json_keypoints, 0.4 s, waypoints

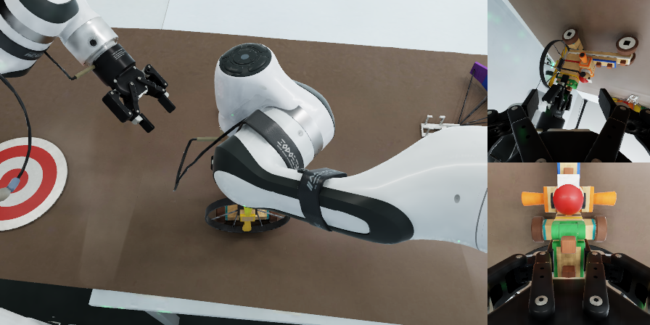R 345 42 150, -1 0 -100, 11 -99 -1, 32. L 436 224 220, -45 -68 -58, 89 -28 -36, 80. Camera -7 8 859, 49 6 -87, 10 -99 -1
{"right": {"points": [347.2, 41.8, 269.9, 342.5, 68.1, 150.1, 348.4, 16.5, 149.7]}, "left": {"points": [490.0, 306.3, 289.3, 481.0, 210.4, 202.0, 391.7, 238.5, 237.8]}}

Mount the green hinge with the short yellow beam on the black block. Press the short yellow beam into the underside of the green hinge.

{"right": {"points": [346.0, 39.8, 241.9, 342.5, 50.1, 121.9, 344.8, 30.2, 121.9]}, "left": {"points": [491.1, 306.5, 288.2, 481.5, 210.4, 201.1, 392.6, 238.6, 237.2]}}
